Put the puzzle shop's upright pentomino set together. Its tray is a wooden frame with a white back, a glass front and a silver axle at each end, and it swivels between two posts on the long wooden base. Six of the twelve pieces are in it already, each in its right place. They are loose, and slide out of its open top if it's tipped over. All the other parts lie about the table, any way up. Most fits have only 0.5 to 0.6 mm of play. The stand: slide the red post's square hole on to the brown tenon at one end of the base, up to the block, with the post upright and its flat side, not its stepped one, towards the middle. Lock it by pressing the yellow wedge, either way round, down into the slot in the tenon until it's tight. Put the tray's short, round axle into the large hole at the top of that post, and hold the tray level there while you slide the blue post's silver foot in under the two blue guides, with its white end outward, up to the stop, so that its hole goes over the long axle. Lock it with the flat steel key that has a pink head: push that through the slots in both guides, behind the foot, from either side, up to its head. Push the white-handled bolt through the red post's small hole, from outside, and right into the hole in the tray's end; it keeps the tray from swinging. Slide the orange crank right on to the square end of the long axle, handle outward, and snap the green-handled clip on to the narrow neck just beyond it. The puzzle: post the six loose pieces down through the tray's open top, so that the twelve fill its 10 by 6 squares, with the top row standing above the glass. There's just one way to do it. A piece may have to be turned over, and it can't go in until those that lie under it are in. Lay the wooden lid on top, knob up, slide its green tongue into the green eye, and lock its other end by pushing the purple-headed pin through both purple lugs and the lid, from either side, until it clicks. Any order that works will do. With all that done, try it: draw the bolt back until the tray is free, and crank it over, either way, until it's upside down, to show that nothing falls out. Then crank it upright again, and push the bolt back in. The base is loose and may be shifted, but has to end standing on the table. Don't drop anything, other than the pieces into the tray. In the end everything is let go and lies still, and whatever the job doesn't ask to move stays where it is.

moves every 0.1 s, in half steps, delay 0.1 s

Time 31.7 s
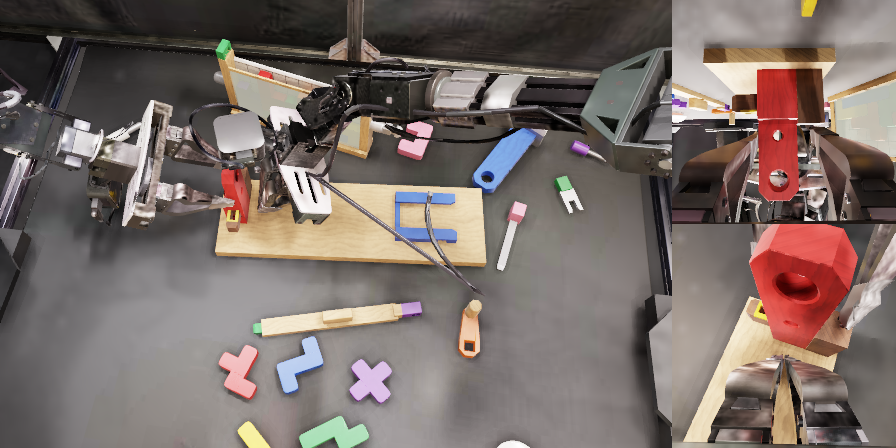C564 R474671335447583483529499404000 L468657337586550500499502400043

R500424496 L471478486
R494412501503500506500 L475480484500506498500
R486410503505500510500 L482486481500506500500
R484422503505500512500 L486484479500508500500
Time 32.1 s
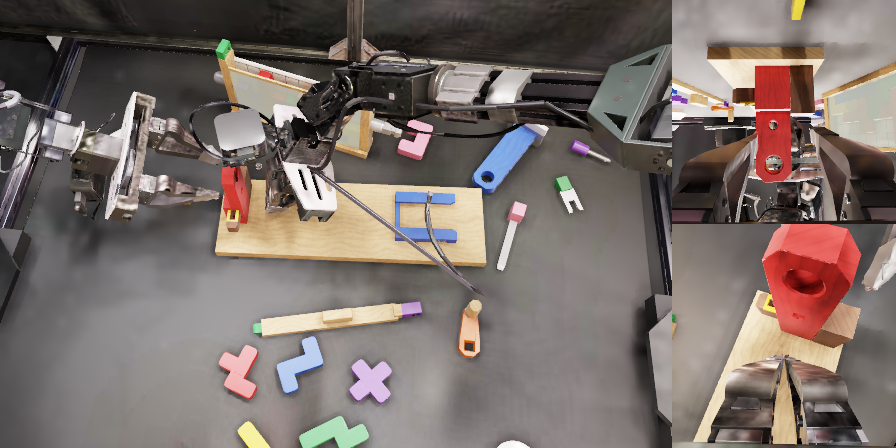C564 R476668335451585481529495405000 L463654339586550502501502400044

R484434501505498512500 L486482477502508500500
R484436503505498512500 L486480481502506498500
R486438501505500510500 L490482481502506498500
R484438501505498510500 L490484479500508498500
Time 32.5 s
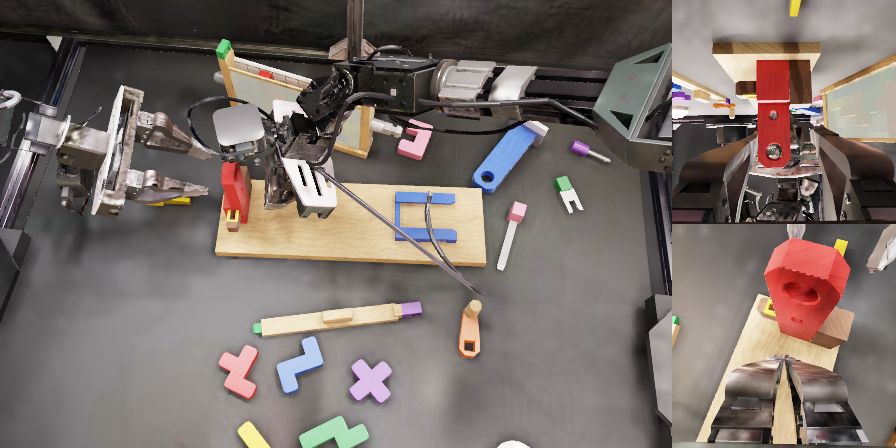C564 R476666335450585481529496405000 L461651338586550501500503400044

R488452499503498508500 L490486479500508500500
R492474497 L490486481500506500500
R496488496 L494490478500506500500
R496494496 L496494480500506498500
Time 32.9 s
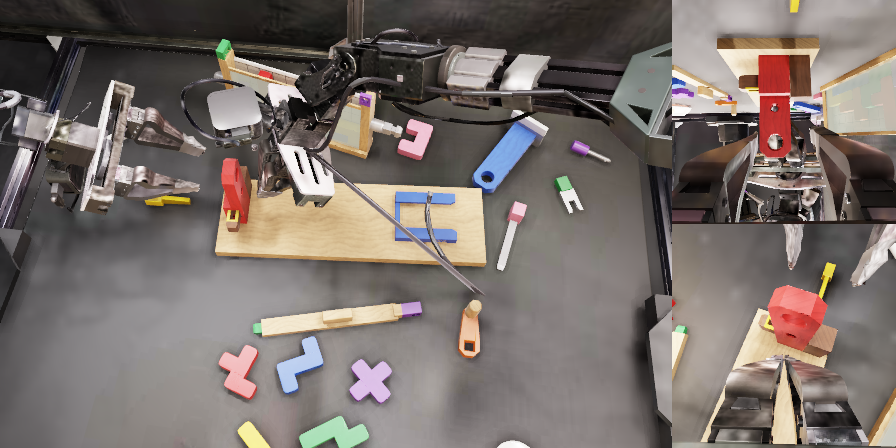C564 R475660335448583482530499405000 L459649338586550501500503400044

R498496498 L498498480500506498500
L500498480500508500500
L502498480500508500500
L502498480500506498500
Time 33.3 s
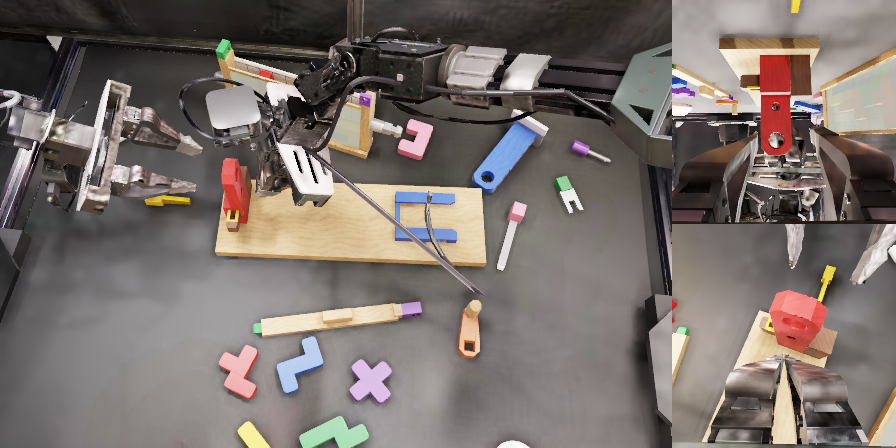C564 R474659335447583482530499405000 L458649338586551501499502400044

L502498482
L503498484
L503500486
L503500490
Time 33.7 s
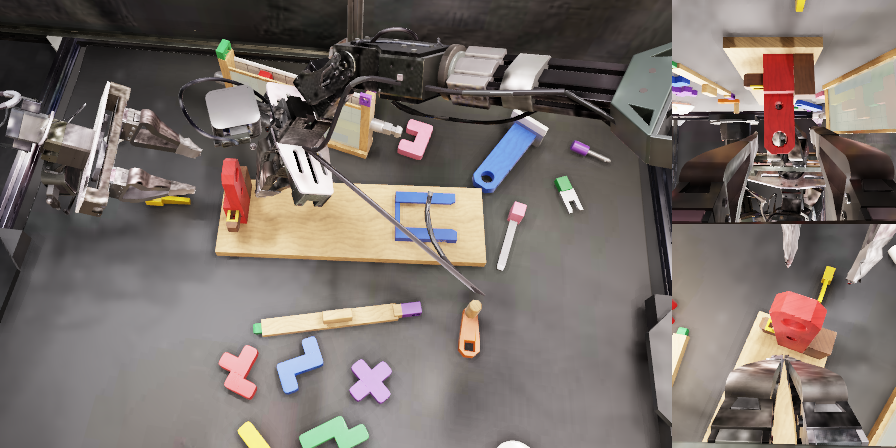C564 R474659335447583482530499405000 L458648336587550500498502400044

L502500496
hold
hold
hold
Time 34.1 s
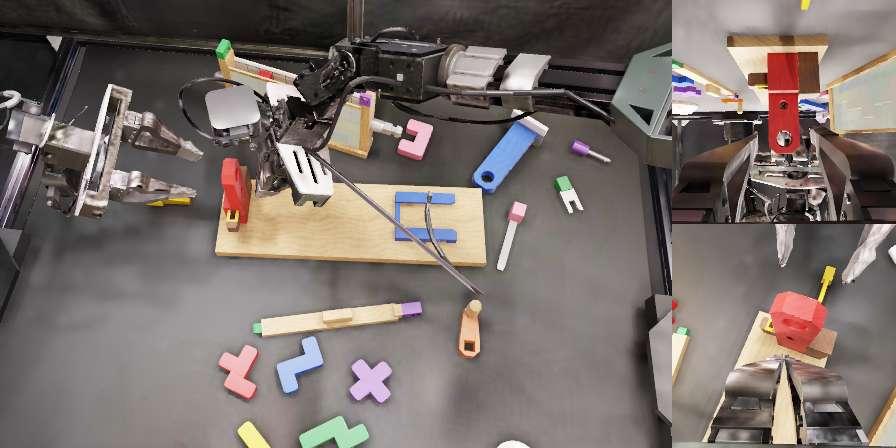C564 R474659335447583482530499405000 L459648336587550499498502400044

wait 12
R509474491502500504500 L496506500499500512489
R516446481505498508500 L492508503500500524489
R522438474507496507500 L494506505502502528493
R525438470506494505500 L499500510506504528500
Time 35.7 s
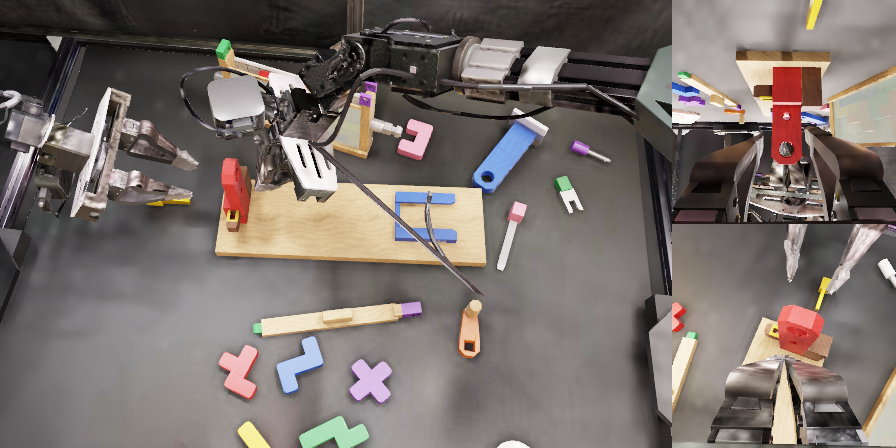C564 R475650333444581484531503405000 L457651335580560498498499400033

R529442467506494503500 L497500512506504528500
R530448471504494504500 L497498514508502525500
R531450469504494502500 L497500514508504527500
R531448469504494502500 L497500514509504529500
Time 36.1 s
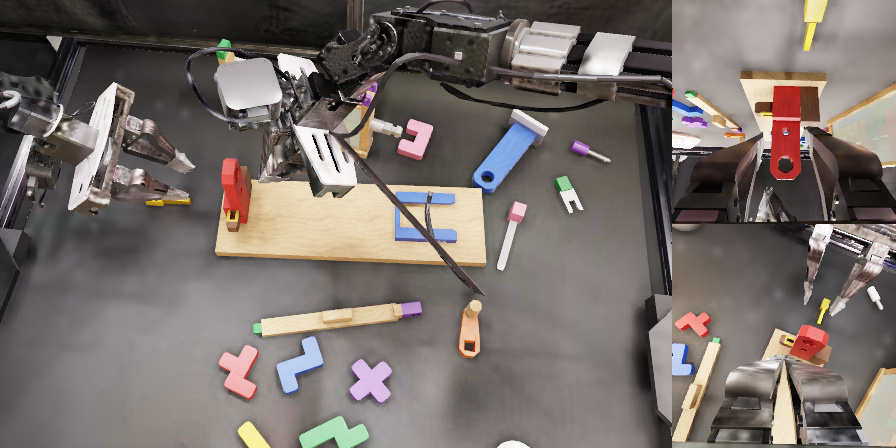C564 R478639329441579485533507406000 L455653335570572497498498400033

R527448469504494502500 L499498512508504527500
R527450469504494502500 L499500514510506527500
R529450469506494503500 L497502514508504527500
R529454469506494501500 L497502514508504527500
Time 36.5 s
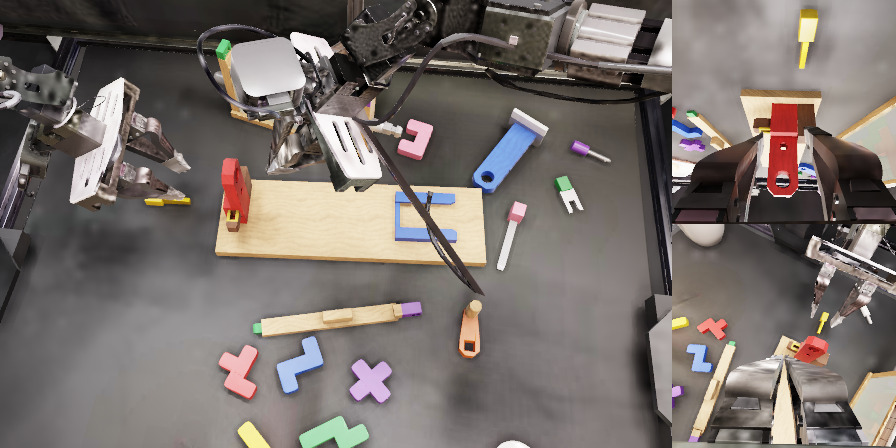C564 R482626324438577486536512407000 L453654336555583498498498400033

R520478480 L495504514507504532500
R513506491 L493504515507504538500
R506522497 L491506517506504542500
R506528497497502494500 L493504517506506542500
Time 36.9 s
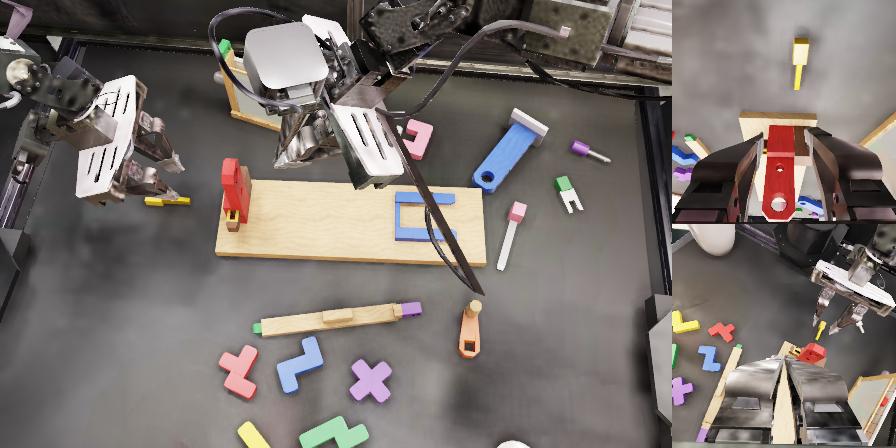C564 R485619321436576487538516409000 L450657337536593498498498400033

R506526497 L493504517506504542500
R504524500 L493502517506504542500
R502518500 L495500514506504542500
R502516500 L497496516506502542500
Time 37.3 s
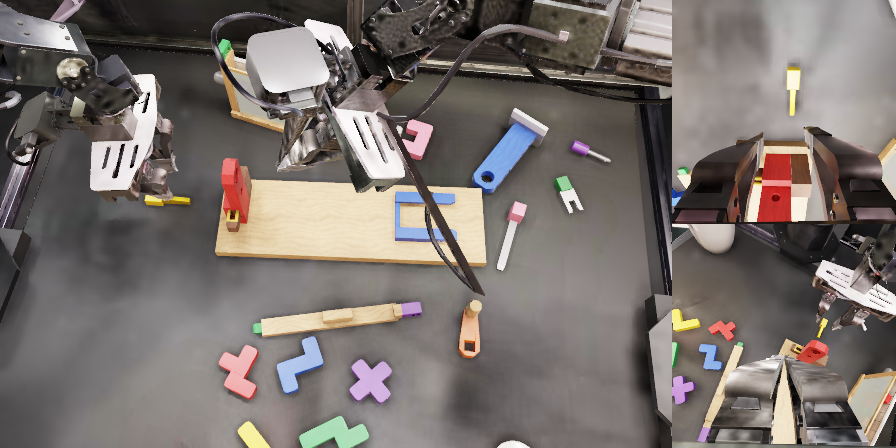C564 R485620321437576487537515408000 L447659339509600498497498400033

R500514500 L501506512505502530500
R500510500 L505512510505502516500
R498508500 L507514509505502506500
R498504500 L509510509
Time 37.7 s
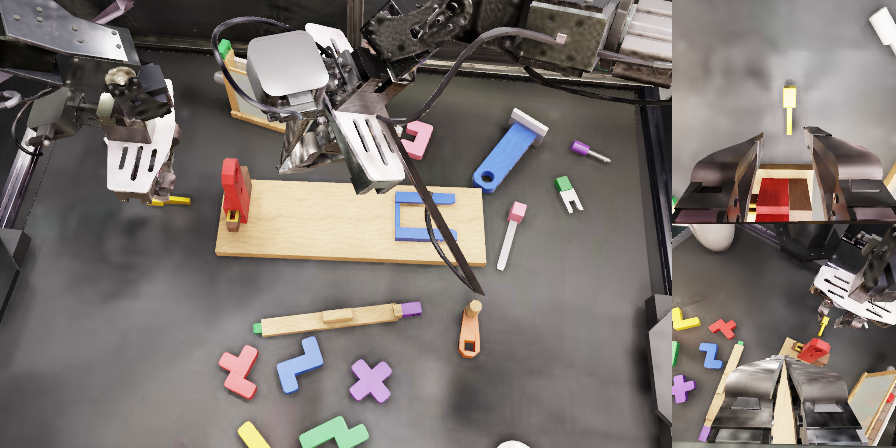C564 R485621321437577487537515408000 L444662340490599499496498400033

R500504500 L511510509504500500500
L509510507504500502500
L506510505
L508508505502500502500
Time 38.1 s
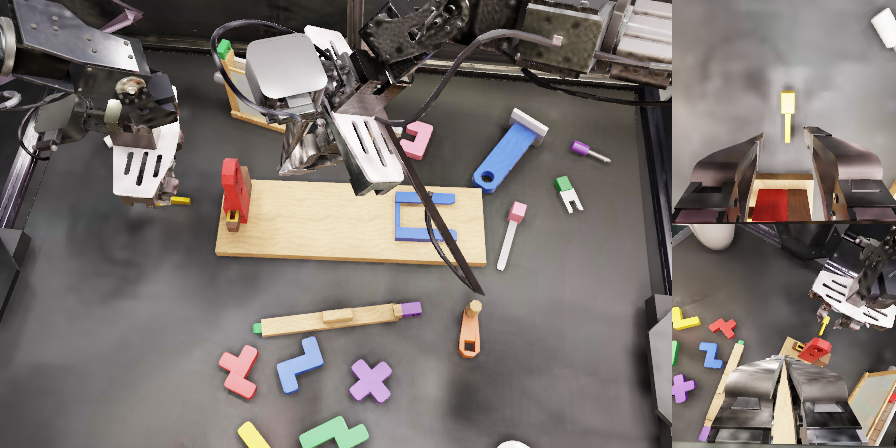C564 R485622321438577487537514408000 L444665340488599499496499400033

L511504507
L513498507
L513494507
L513492507504500496500
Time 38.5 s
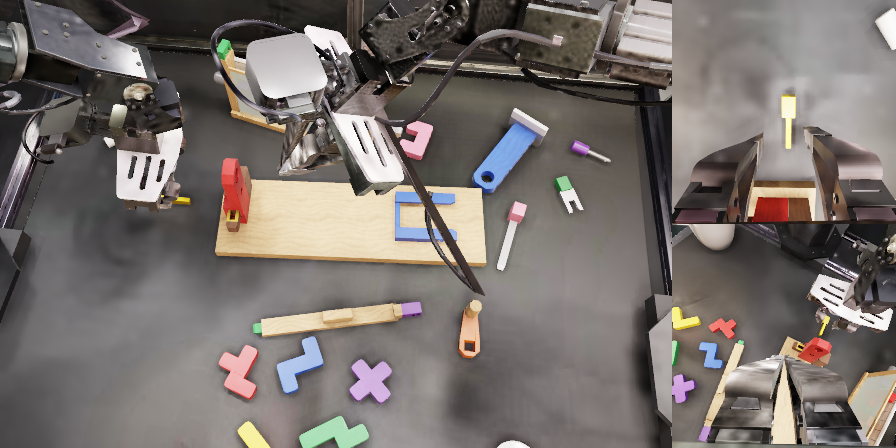C564 R485622321438577487537514408000 L444667340486599499496498400033

L513492507504500496500
L512492505
L510492505
L508494503
L506494501
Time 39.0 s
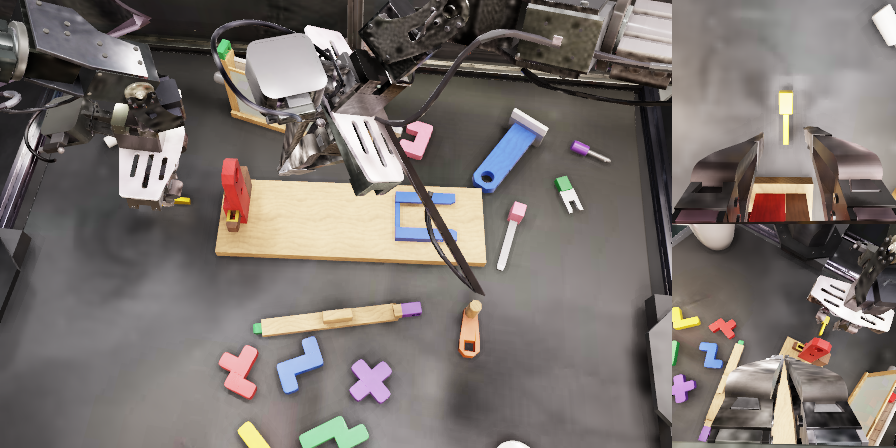C564 R485622321438577487537514408000 L445666340487599500496499400033

L502496500
hold
hold
hold
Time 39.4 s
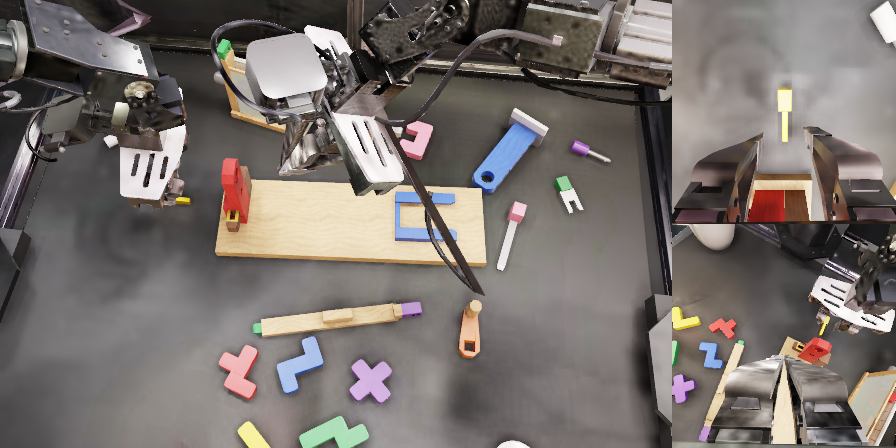C564 R485622321438577487537514408000 L445666341488599500496500400033

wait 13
L498514500
L498524500
L496530500
L492526499
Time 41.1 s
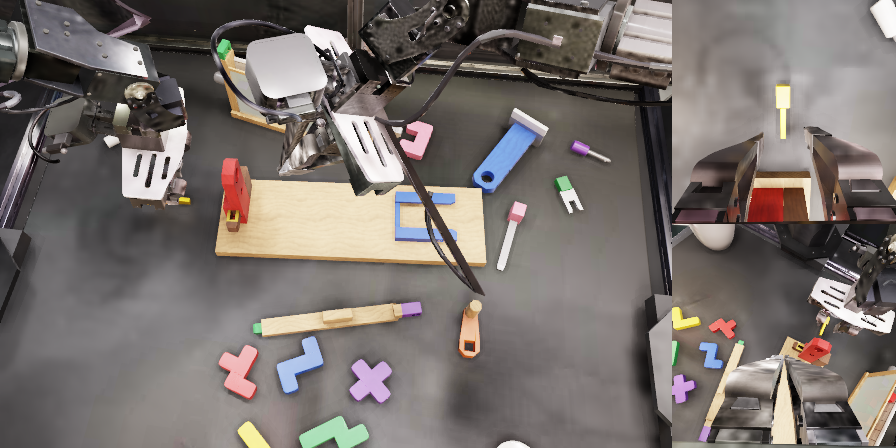C564 R485622321438577487537514408000 L446668341489599501496500400033

L494522499
L492522499
L492524499
L490526499
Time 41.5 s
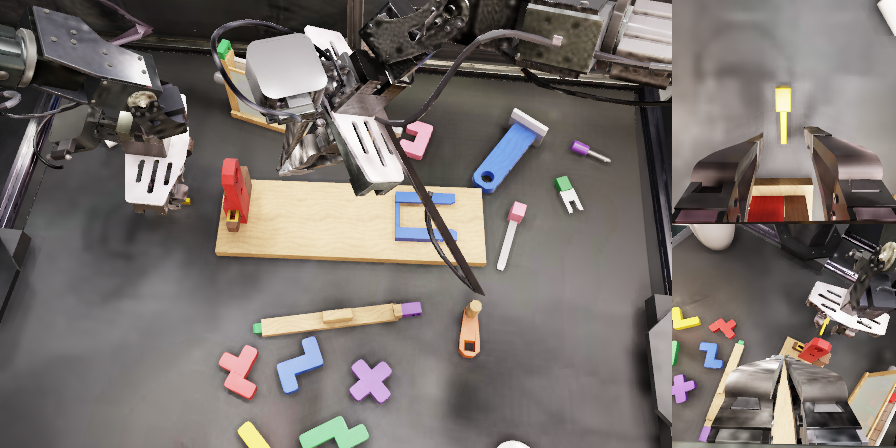C564 R485622321438577487537514408000 L446670341489599501495500400033

L490526501
L490522499
L494514501
L492510499
